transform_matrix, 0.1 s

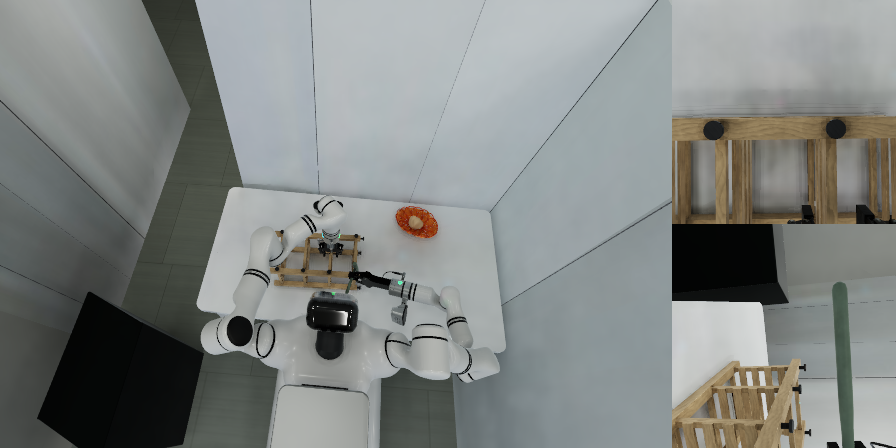R 275 -58 228, 25 94 -21, 6 20 98, 12. L 380 22 164, 0 0 -100, 0 -100 0, 40. Camera -153 -9 1412, 47 1 -88, 6 -100 2
right matrix: -0.966 0.058 0.252 0.275 0.259 0.202 0.945 -0.058 0.004 0.978 -0.210 0.228; gripper: 0.012
left matrix: 1.000 0.003 -0.002 0.380 0.003 -1.000 -0.002 0.022 -0.002 0.002 -1.000 0.164; gripper: 0.040

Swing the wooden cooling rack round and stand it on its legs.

right matrix: -0.966 0.058 0.252 0.275 0.259 0.201 0.945 -0.058 0.004 0.978 -0.209 0.228; gripper: 0.000
left matrix: 1.000 0.004 -0.004 0.379 0.004 -1.000 -0.002 0.023 -0.004 0.002 -1.000 0.158
